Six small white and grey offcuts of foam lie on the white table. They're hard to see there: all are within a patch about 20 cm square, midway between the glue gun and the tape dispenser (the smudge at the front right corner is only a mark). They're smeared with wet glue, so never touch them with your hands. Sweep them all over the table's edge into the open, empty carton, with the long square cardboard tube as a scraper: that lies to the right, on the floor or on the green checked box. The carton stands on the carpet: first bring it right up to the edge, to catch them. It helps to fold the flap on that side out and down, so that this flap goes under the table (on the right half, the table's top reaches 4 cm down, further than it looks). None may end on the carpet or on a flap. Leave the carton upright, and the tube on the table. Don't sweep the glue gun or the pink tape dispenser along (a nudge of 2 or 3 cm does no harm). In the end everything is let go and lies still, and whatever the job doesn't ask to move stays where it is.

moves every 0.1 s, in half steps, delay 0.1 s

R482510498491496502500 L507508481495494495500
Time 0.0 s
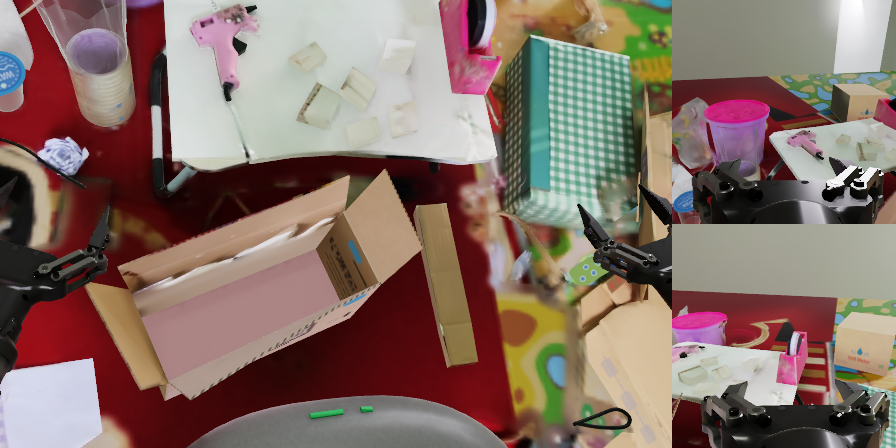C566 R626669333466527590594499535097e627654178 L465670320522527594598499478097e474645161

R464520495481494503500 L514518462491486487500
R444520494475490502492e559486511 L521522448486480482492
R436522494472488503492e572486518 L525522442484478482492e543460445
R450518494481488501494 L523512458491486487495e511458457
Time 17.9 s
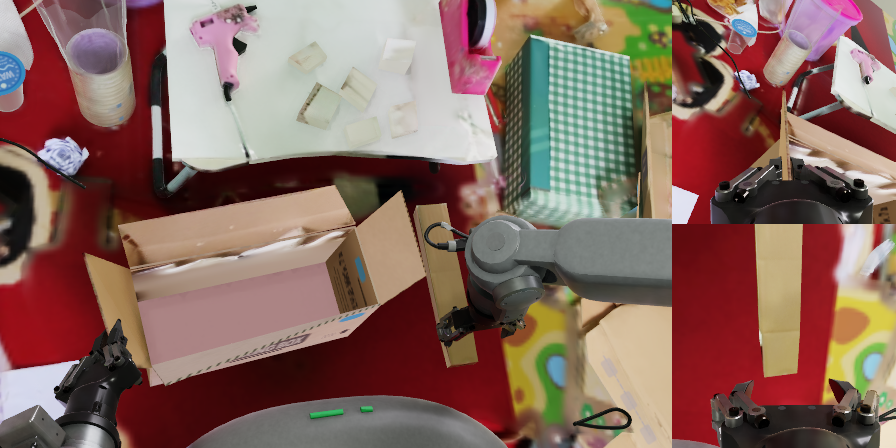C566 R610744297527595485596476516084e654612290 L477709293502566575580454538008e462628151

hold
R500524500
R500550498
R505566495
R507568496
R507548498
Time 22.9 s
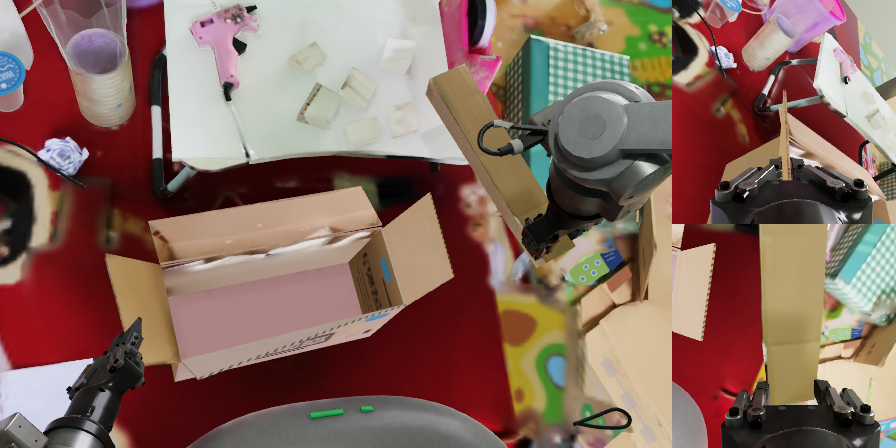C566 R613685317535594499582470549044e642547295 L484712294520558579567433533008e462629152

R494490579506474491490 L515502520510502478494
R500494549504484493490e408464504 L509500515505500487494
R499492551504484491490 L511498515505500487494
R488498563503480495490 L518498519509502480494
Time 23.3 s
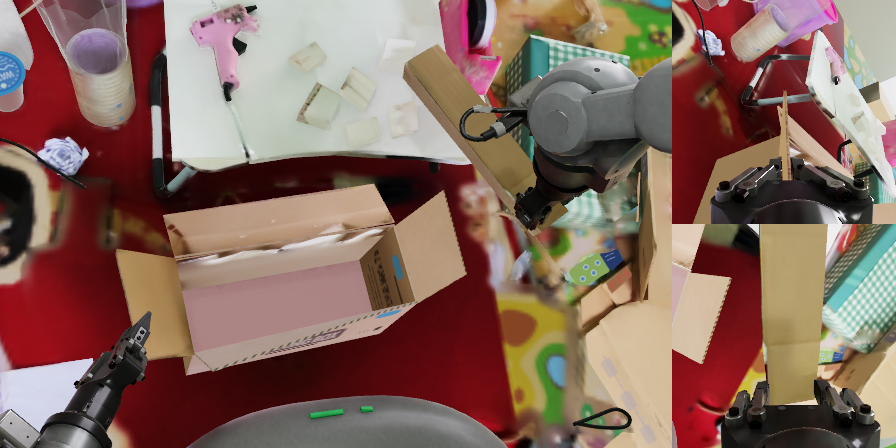C566 R611684328538592506574466559044e620537297 L487713296528552581558424529008e462632155

R484494579506478493490 L519502521510502478494
R493494554505486495490 L511502515505500487494
R491494551505484495490 L512500517506502485494
R486498563503480497490 L517500523507504479494
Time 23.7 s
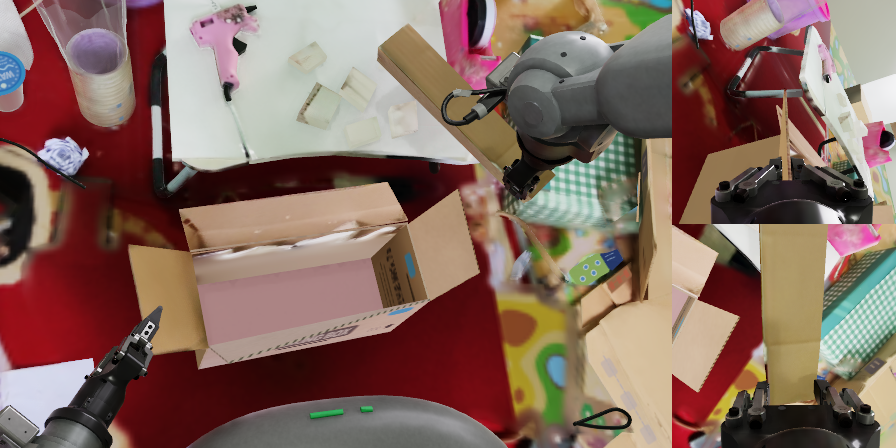C566 R608683340539591514564462567044e608536297 L490715299536545582547416525008e462636158

R481498574503478495490 L518506525508504477494
R491496551503486495490 L510502519505502487494
R488498548505486497490 L512504519505502487494
R484498562505480495490 L518502525507502479494
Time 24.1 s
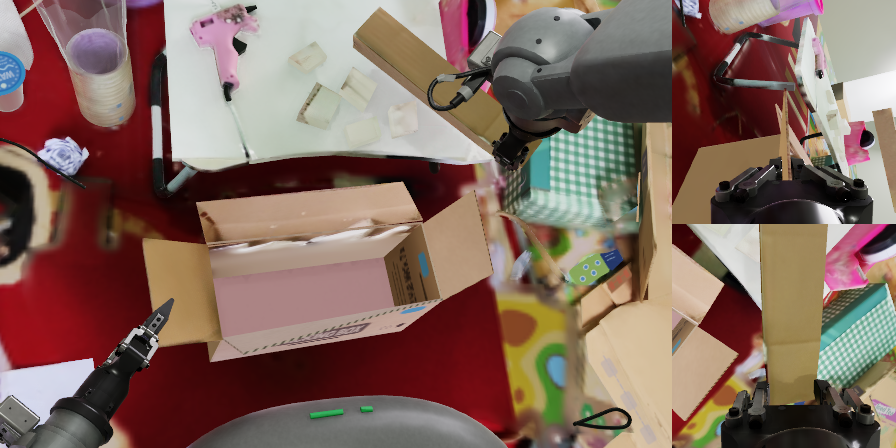C566 R605683352539590521554459574044e600537298 L494717302543537582537409522008e462640163

R480498571505478495490 L520506528506504477494
R487498550503486497490 L511502521506502485494e486514531
R488500548502488499490 L513502522506502485494e481514534
R484500564505482497490 L520504526505504481494
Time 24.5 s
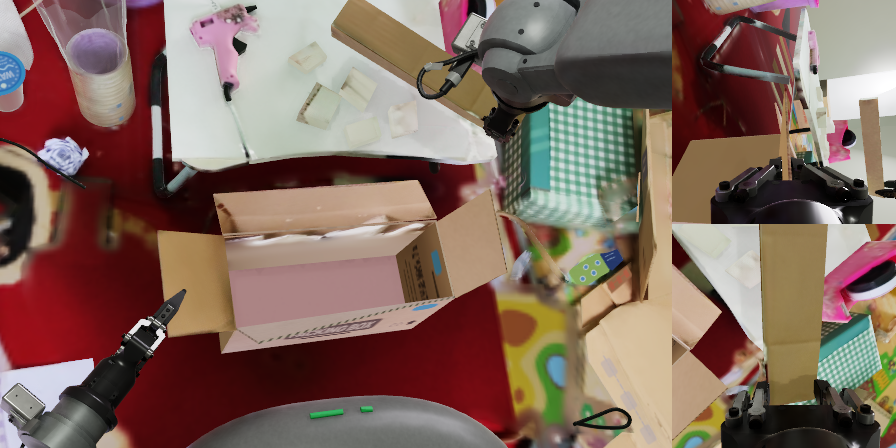C566 R601683363537588528543456579044e598540299 L497719306550528582524405518008e461645170

R479500573507480498490 L523506533505506479494
R484500547504488499490 L513502524506504485494
R483502549504488501490 L513504522504502484494e485514544
R478504563504482499490 L522504528505504481494e482516555
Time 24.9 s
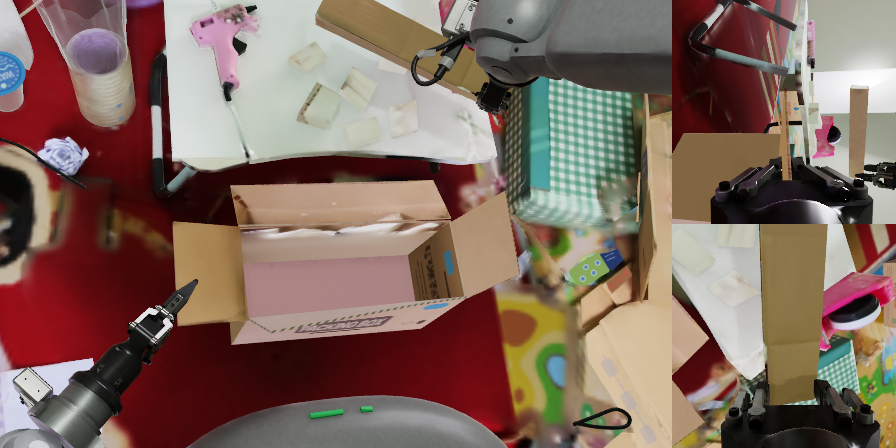C566 R598683375535587535532453582044e598544301 L501720310556519580511402515008e460650179

R477502573506482500490 L525508533505506479494
R483500549504488501490 L515506522503504486494
R483498551504488499490 L515508522503504486494
R479502565504482499490 L524504529505506481494e495518567
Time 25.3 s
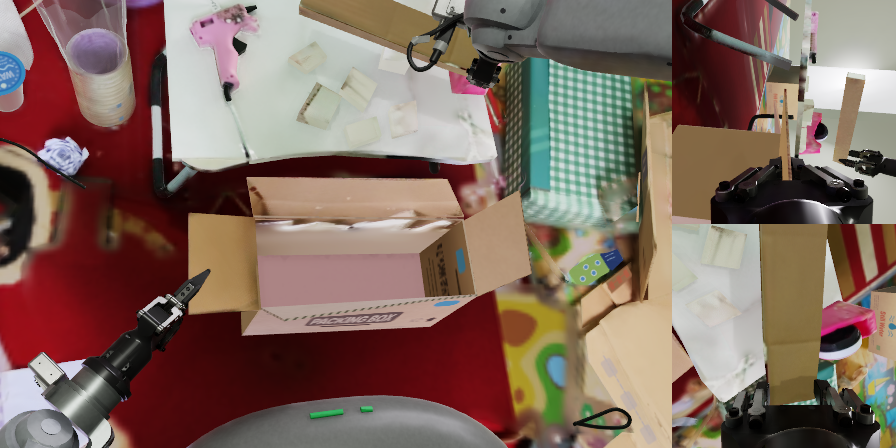C566 R595683386531585542522451584044e598549304 L505723314561510578499401513008e459653189

R476504572506480500490 L529510534503506478494e496520580
R487498550506488500490 L517508521501504486494
R486502548504488501490 L514508520501502488494
R482506563504484499490 L519504521504504484494
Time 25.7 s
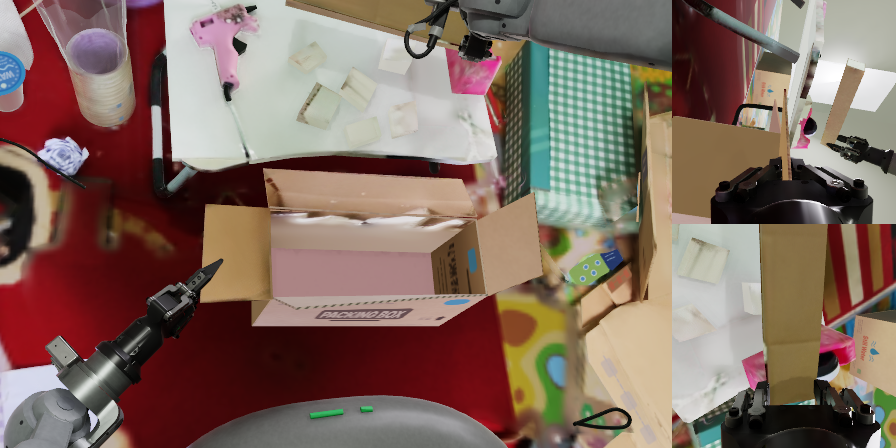C566 R591684398526584548511448585044e598555306 L510725319565501576487402513008e459657201

R483506574506482500490e513550516 L524506527504506484494e510512573
R488502548506490501490e518534511 L514506518502502490494e495502552
R498510541505494503490 L506504508
R499518545504492501490 L501498504
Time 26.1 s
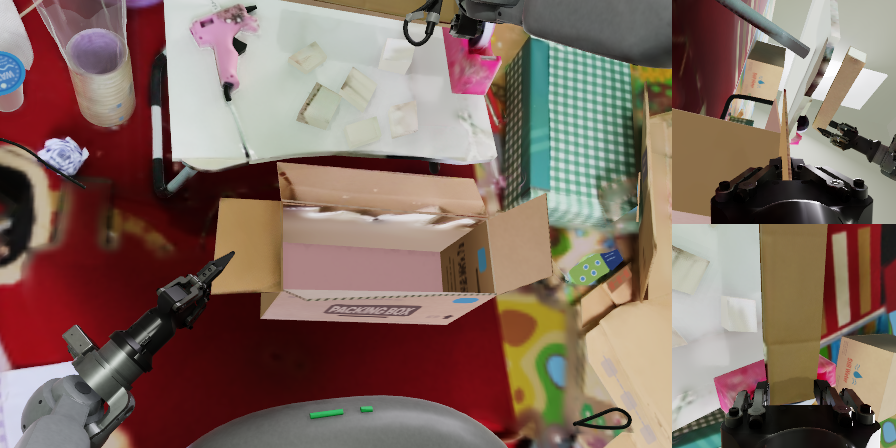C566 R587685409521582553502446584044e599562308 L513726322567495574479403512008e461659211

R504522542504492501490 L502492507502500499494
R503512538504494501490e521540507 L504492509e489494520
R503510530504496501490e523536506 L504492507e486494523
R501508519 L503492505
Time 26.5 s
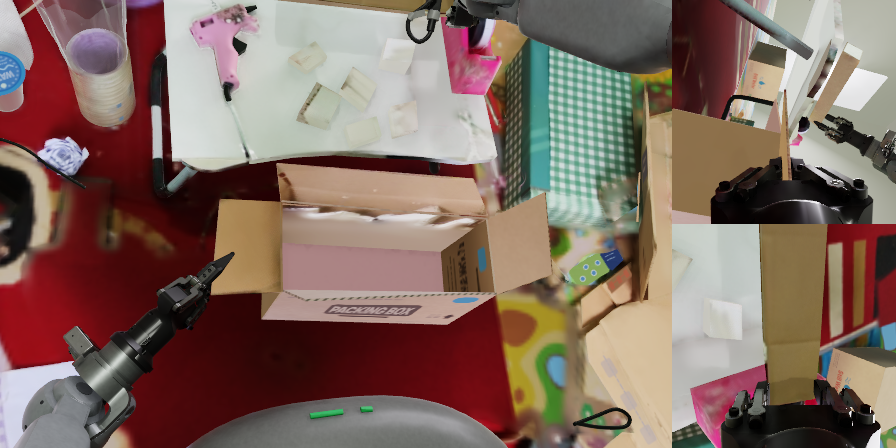C566 R587689416517581556497444583044e600570309 L514727322567494574478403512008e460658213

R502506517501498502490 L503492505
R502506517 L503492505
R506508516502498500490 L501492504e490494516
R505508514e518524502 L501492504e487494519
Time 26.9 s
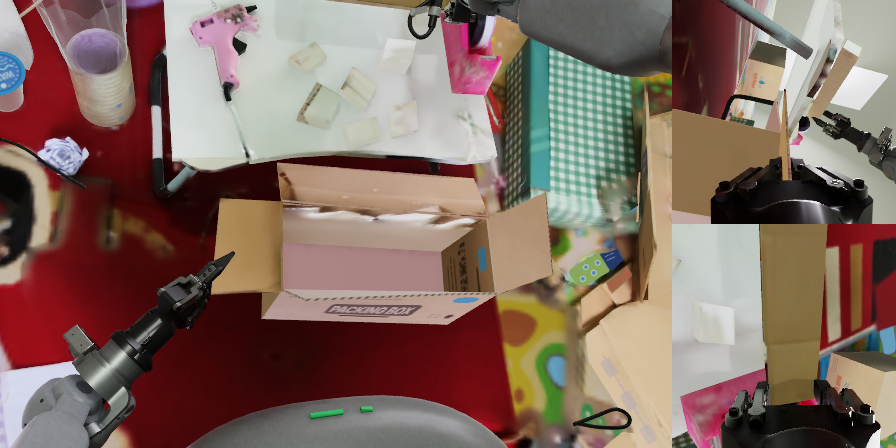C566 R587691419515581556497443582044e602574310 L514727322567494574478403512008e459658214

R505508514502498499490e520524503 L503494503
R503508513 L501494502
R504502509 L500496502
R503500505
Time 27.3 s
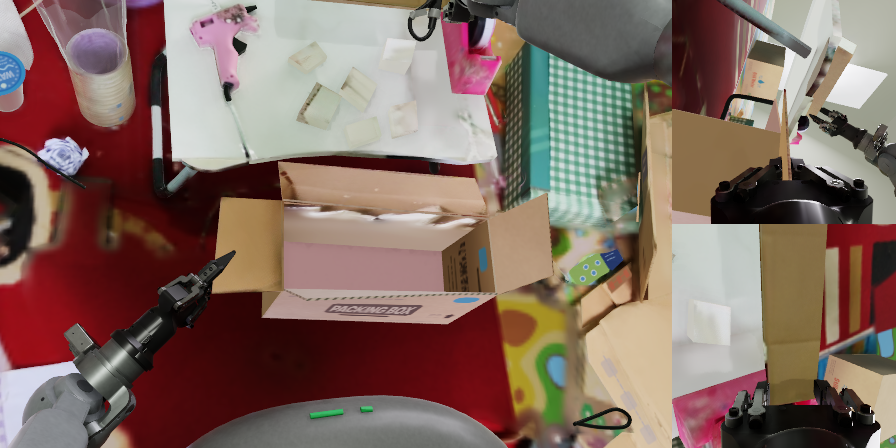C566 R587693421515581557495443582044e603578310 L514726323567494574478403512008e457657216

hold
hold
hold
hold
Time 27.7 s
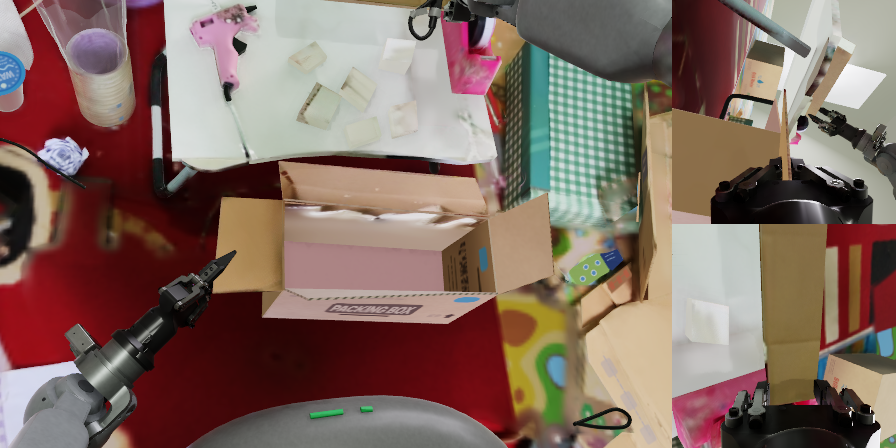C566 R587693421515581557495443582044e603578310 L514726323567494574478403512008e457657216

R501504502500498502490 L500500502494500499494
R501508502 L499502504490500498494
R506514501 L502500507486500499494
R506518501 L504500509482500499494
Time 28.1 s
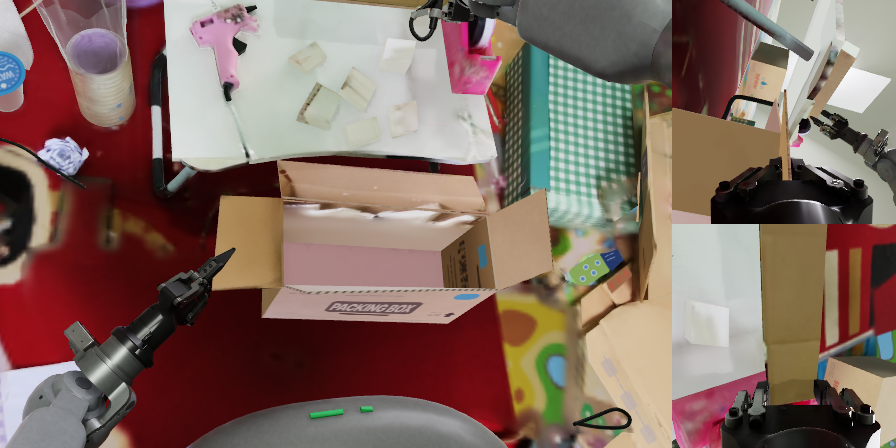C566 R587694422513581557495443582044e604579310 L514726324566497575477404516008e455656215

R504518501e516524500 L504494516479500501494e460474494
R503518503500498502490e518524501 L505492522477500500494e456470503
R502520500499500506490 L508492527477502500494
R507516504 L509492531477502500494
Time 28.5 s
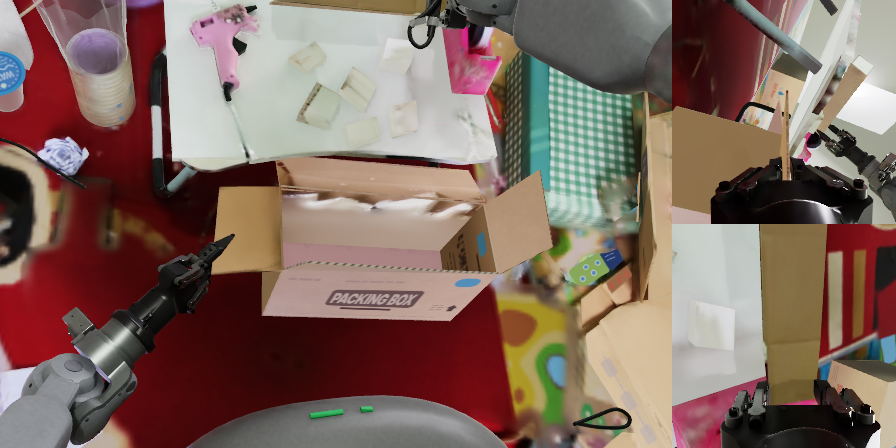C566 R587698422512581557494443582044e605584310 L513725329565508575476408531008e449651214

R503516503 L509494529479502501494
R502514500 L506494524484502500494
R498512500e513516499 L505496520487502501494e481484524
R500506502501498502490e516512500 L506500510494502500494e481484524
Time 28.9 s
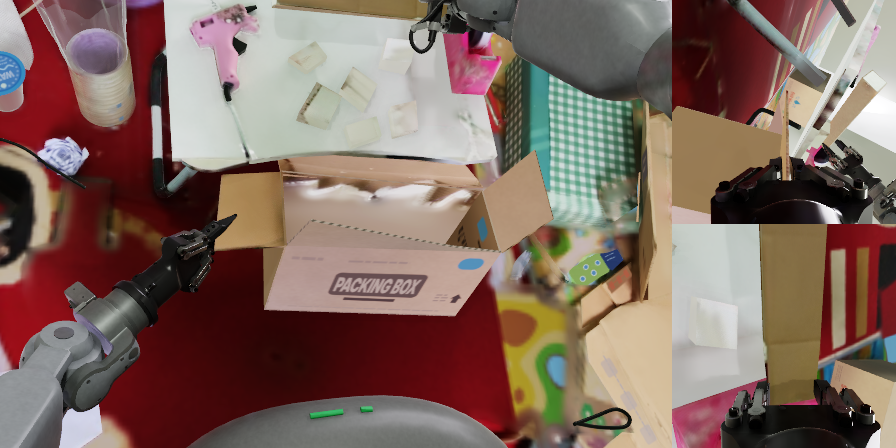C566 R588701422512581557494443582044e606587310 L514724336565519574476413543008e445649216

R500506500 L507500506494502500494
R508504502 L504504507492502500494
R502504500 L503500511494502500494
R502506500 L503500511492502500494
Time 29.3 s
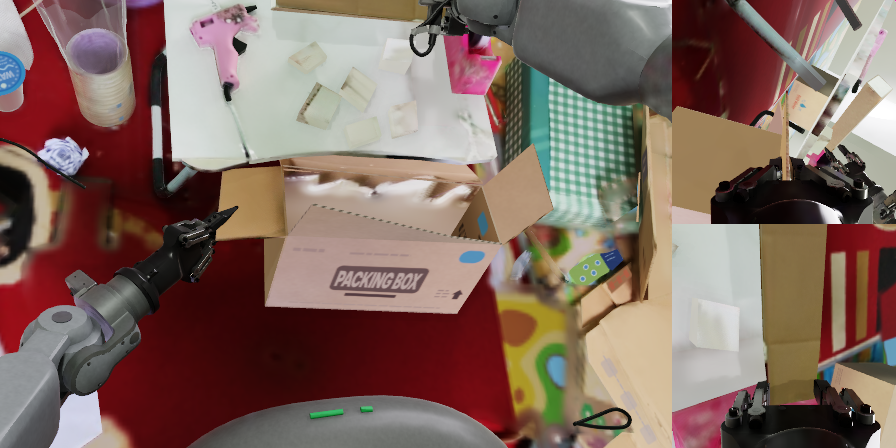C566 R588702422511581558494443582044e607588310 L514723339565522572476415547008e443647219

R501504502 L502500507492502500494
R500504502 L503500505
Re511512499 L503500505496500501494
Re511510499
